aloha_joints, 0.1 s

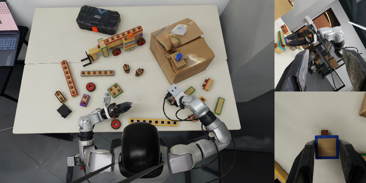R joints -44 -73 31 -17 66 63 13, 299 -171 64, 38 36 -85, 68 -73 0, 31. L joints -17 27 11 -11 -83 68 -40, 239 44 169, 24 -94 25, -55 9 83, 46. Camera 14 3 1034, 32 0 -95, -2 -100 -1
[-0.292, 0.469, 0.197, -0.194, -1.440, 1.183, -0.704, 0.56, -0.775, -1.269, 0.543, -0.296, 1.152, 1.098, 0.228, 0.37]

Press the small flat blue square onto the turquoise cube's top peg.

[-0.292, 0.469, 0.197, -0.194, -1.440, 1.183, -0.704, 0.58, -0.760, -1.273, 0.543, -0.296, 1.148, 1.080, 0.234, 0.00]
